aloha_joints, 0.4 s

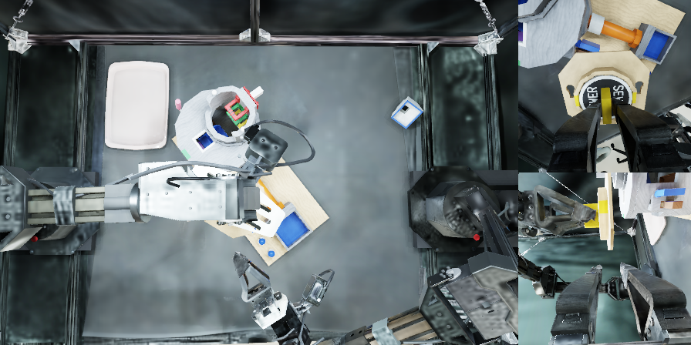R joints 35 33 -3 93 -95 31, -86 31 221, 87 50 -1, -1 1 -100, 20. L joints 2 16 -24 0 97 -58, 12 40 247, 1 1 -100, -51 -86 -1, 10. Camera 7 6 846, 10 -2 -99, 0 -100 2
[0.039, 0.283, -0.421, 0.002, 1.698, -1.009, 0.15, 0.610, 0.568, -0.050, 1.628, -1.658, 0.548, 0.32]

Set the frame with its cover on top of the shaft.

[0.039, 0.283, -0.422, 0.002, 1.698, -1.012, 0.00, 0.570, 0.571, -0.047, 1.606, -1.629, 0.550, 0.31]
